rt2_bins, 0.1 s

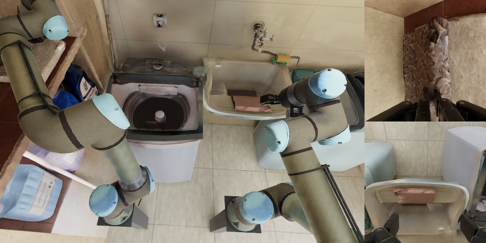R 367 -363 415, 46 1 -89, 1 100 1, 88. L 549 681 521, 2 68 -74, -2 -74 -68, 10. Camera -138 5 1059, 53 0 -85, 4 -100 2

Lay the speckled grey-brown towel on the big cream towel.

0 128 128 128 128 128 128 0 128 125 126 126 129 128 254
